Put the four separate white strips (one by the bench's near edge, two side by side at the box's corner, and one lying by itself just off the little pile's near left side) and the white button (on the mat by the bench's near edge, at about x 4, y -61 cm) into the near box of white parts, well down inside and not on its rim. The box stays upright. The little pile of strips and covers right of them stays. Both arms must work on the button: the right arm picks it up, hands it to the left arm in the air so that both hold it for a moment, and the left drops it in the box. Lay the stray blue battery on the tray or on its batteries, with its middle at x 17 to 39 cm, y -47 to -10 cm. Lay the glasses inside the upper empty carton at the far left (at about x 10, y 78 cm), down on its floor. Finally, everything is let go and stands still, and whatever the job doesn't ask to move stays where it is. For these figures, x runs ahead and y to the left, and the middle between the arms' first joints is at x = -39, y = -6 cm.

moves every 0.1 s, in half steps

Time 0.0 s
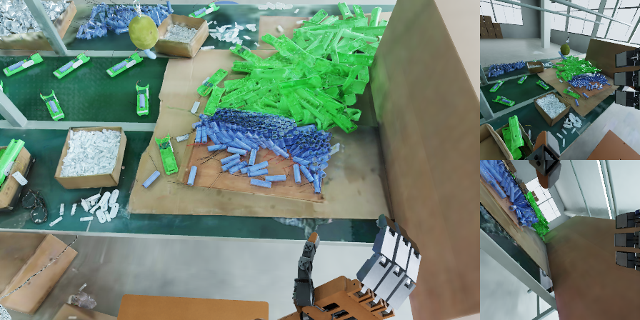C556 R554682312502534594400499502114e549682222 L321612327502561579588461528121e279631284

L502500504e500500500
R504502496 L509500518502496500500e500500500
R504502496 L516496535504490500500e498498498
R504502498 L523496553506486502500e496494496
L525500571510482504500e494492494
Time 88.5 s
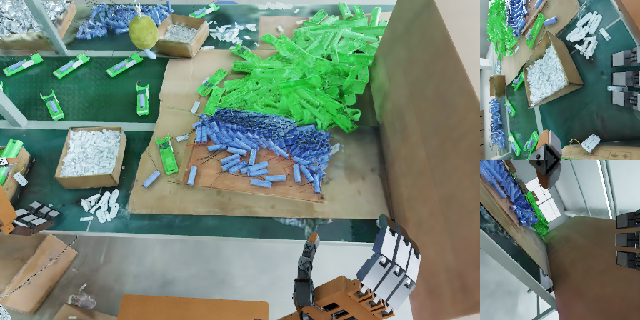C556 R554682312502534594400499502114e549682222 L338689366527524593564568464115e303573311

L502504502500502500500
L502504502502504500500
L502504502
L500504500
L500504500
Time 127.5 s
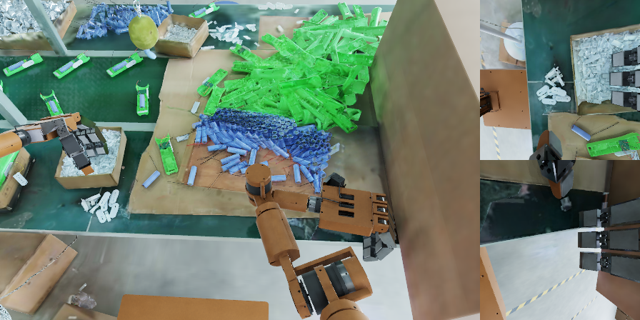C556 R578715335500600496458504591045e529665280 L383684370526571434442566548115e328558314

R500504500
R500504500
R500504500
R500504502
R500506500
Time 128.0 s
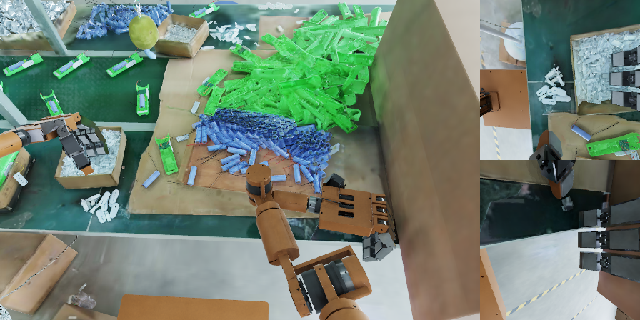C556 R578716336500600496458504591045e529665280 L383684370526571434442566548115e328558314

R500506500
hold
R500502500
R500504500
R500504500e502494510
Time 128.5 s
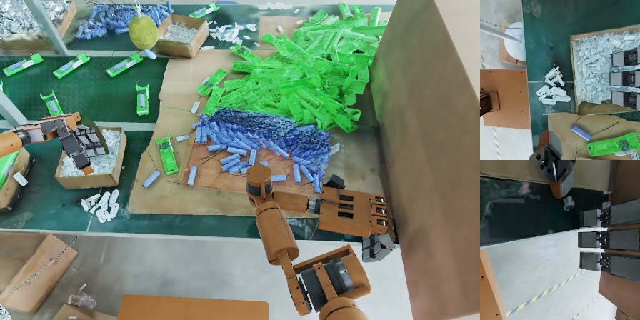C556 R578717336500600496458504591045e529664281 L383684370526571434442566548115e328558314

R500504500
R500506500
R500500500
R500500500
hold
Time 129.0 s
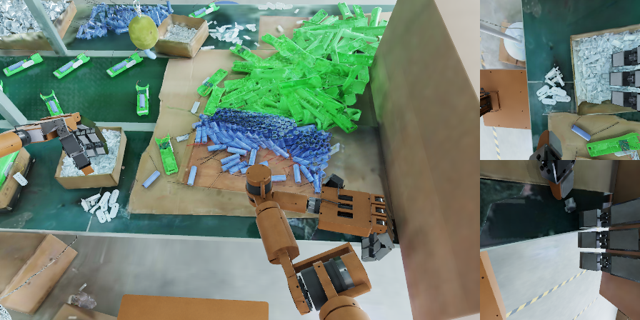C556 R578717336500600496458503591045e529664281 L383684370526571434442566548115e328558314

hold
R500504500
R498506500
R498506500500502500491
R500506500500502500491
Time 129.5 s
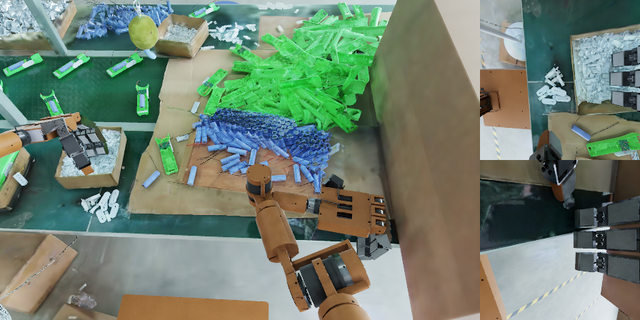C556 R578718336501600497459503591036e528663282 L383684370526571434442566548115e328558314

R500504498498500500495
R500504498498500500494
R500504500500500500496
R498502500500500500493
hold
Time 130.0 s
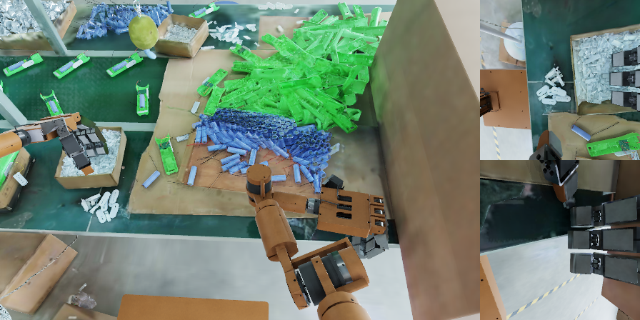C556 R578719336501600497459503591023e528662283 L383684370526571434442566548115e328558314

hold
hold
R500498498
R500492498
R500482500
R502474502
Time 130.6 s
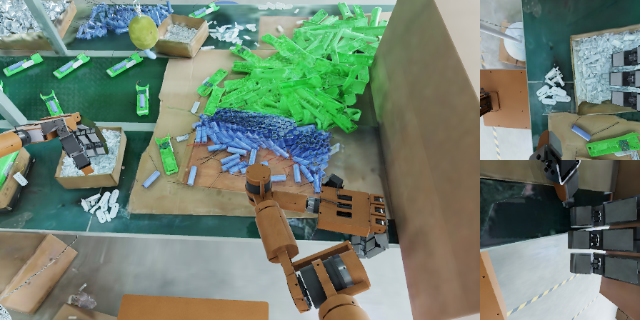C556 R577717336500600495458504591023e529664282 L383684370526571434442566548115e328558314

R502466502
R502462500
R502466500
R500472500
R500484500
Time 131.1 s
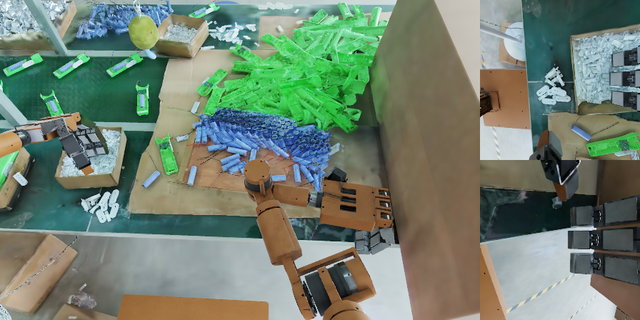C556 R577708336500600496458504591023e531666279 L383684370526571434442566548115e328558314

hold
hold
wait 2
R500514502500500500520
R498526504500500500520
R498530502
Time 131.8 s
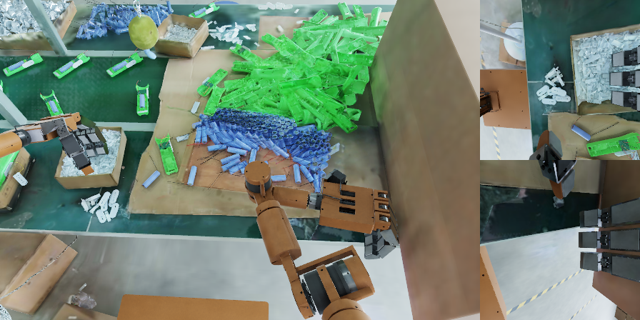C556 R578712336501600496459504591044e530665280 L383684370526571434442566548115e328558314

R496530504
R498516502
hold
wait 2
R500502500
R500504500
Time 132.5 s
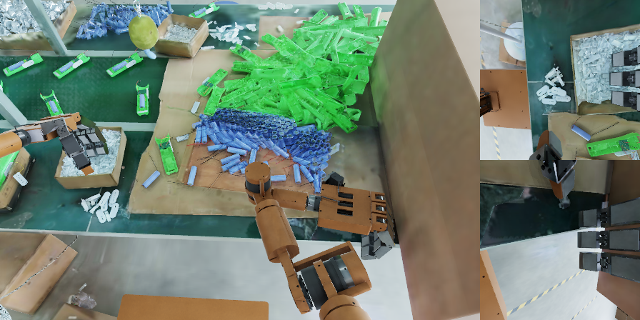C556 R578715336500600496459504591043e529664282 L383684370526571434442566548115e328558314

R500504500
R500504500
R500506500
R500506500
hold
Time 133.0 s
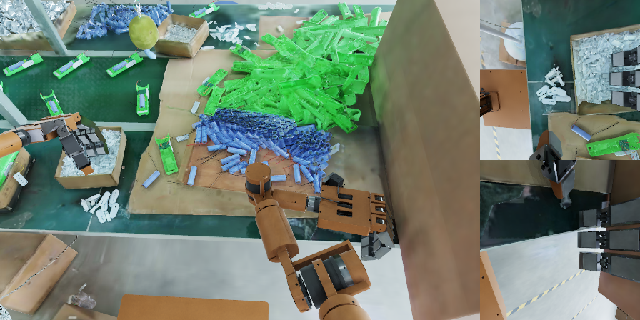C556 R578716336500600496459504591043e529663282 L383684370526571434442566548115e328558314

R498502500
R498504500
R500504500
R500504500
R500504500
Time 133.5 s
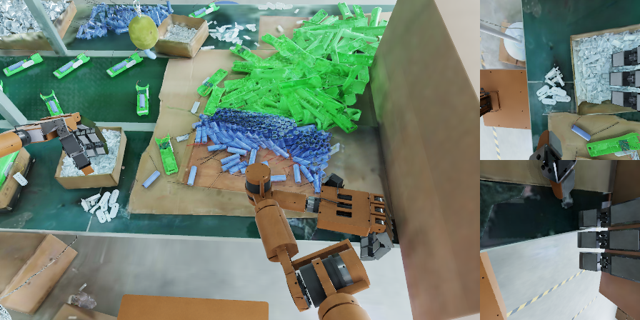C556 R577717336500600496459504591043e528663282 L383684370526571434442566548115e328558314

R500506500
hold
R500502500
R500504500
R500500500
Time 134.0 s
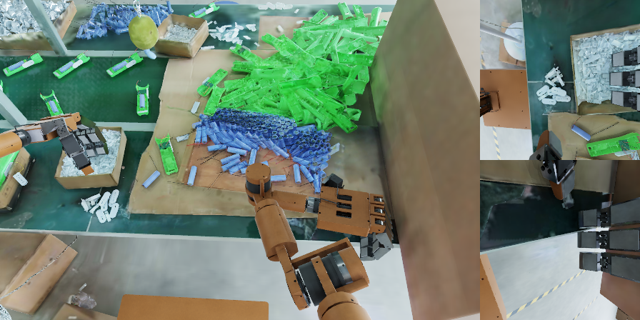C556 R578718336501600496459504591043e528662283 L383684370526571434442566548115e328558314

R500500500
hold
hold
hold
hold
R502504500
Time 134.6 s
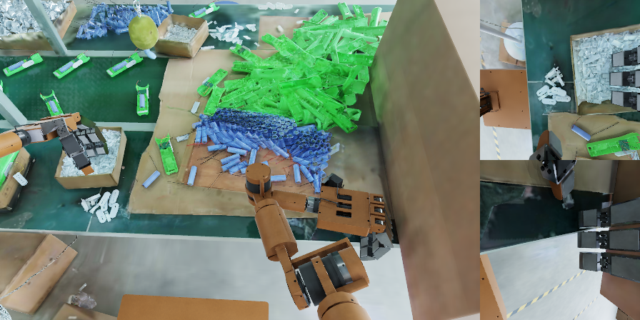C556 R578718337501600496459504591043e528662283 L383684370526571434442566548115e328558314

R504506502
R502506502500500500493
R500504500500500500493
R500504498498500500495
R500506498498500502493
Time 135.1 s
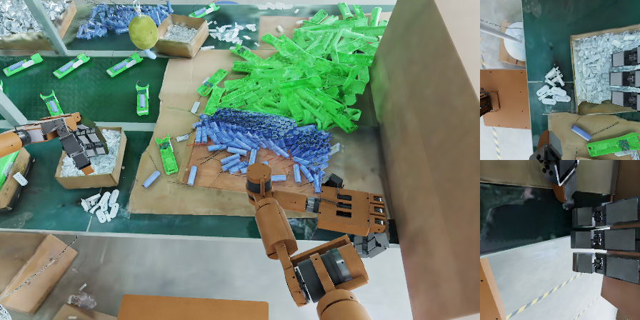C556 R578719337501600497458503591029e527661284 L383684370526571434442566548115e328558314

R500504498500500502494
R500504500500500500493
hold
hold
hold
